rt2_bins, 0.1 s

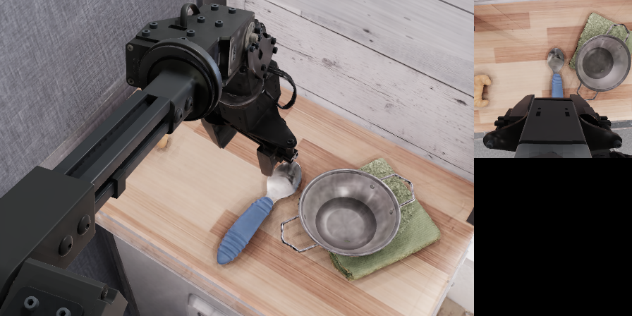R 263 61 121, 15 -3 -99, -5 -100 2, 45. Camera -12 -121 599, 45 32 -83, 58 -82 0

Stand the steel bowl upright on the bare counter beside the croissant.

0 133 124 124 120 132 119 151
